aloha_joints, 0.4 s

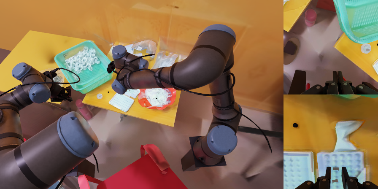R joints -33 -118 -101 -53 91 1, 435 49 36, 0 0 -100, 82 -57 0, 23. L joints -53 -62 -142 -72 74 18, 310 360 125, 10 -29 -95, 32 -90 30, 4. Camera -193 -28 964, 52 -2 -86, -6 -100 -1
[-0.923, -1.088, -2.481, -1.259, 1.296, 0.320, 0.04, -0.572, -2.062, -1.758, -0.918, 1.588, 0.025, 0.26]

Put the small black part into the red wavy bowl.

[-0.923, -1.088, -2.481, -1.259, 1.296, 0.320, 0.05, -0.479, -2.173, -1.571, -0.991, 1.589, 0.052, 0.26]
